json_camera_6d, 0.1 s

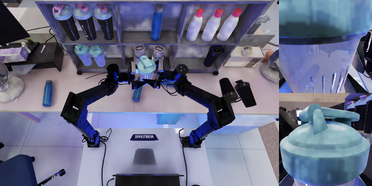R 34 -110 802, -99 -13 -2, 10 -88 46, 87. L 36 -95 835, 100 -7 3, 7 87 -48, 74. Camera 952, -1 -47 -88
{"right": {"position": [0.034, -0.110, 0.802], "rotation": [0.081, -0.451, -0.889, 0.103, -0.883, 0.457], "gripper": 0.087}, "left": {"position": [0.036, -0.095, 0.835], "rotation": [-0.008, -0.483, -0.876, 0.073, 0.873, -0.482], "gripper": 0.074}}

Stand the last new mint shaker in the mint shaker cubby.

{"right": {"position": [0.055, -0.106, 0.805], "rotation": [0.076, -0.460, -0.885, 0.104, -0.879, 0.466], "gripper": 0.087}, "left": {"position": [0.024, -0.094, 0.833], "rotation": [-0.009, -0.480, -0.877, 0.070, 0.875, -0.480], "gripper": 0.034}}
